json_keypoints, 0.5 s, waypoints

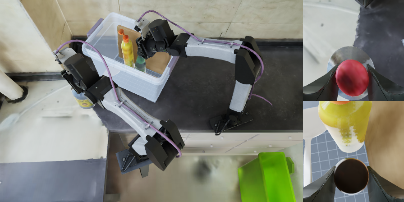R 419 90 177, 70 48 -53, 55 -83 -2, 33. L 309 392 238, 76 40 -51, 46 -89 -2, 29. Camera -168 275 895, 40 -17 -90, -35 -94 2
{"right": {"points": [334.1, 33.0, 240.7, 403.8, 112.4, 177.9, 433.3, 67.9, 177.0]}, "left": {"points": [217.8, 343.2, 299.2, 320.5, 369.8, 238.0, 298.0, 413.5, 238.9]}}

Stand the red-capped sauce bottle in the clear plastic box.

{"right": {"points": [334.8, 34.4, 243.6, 398.4, 123.3, 181.1, 440.3, 59.2, 179.6]}, "left": {"points": [211.0, 326.6, 340.9, 307.0, 365.9, 279.8, 297.9, 383.7, 280.3]}}
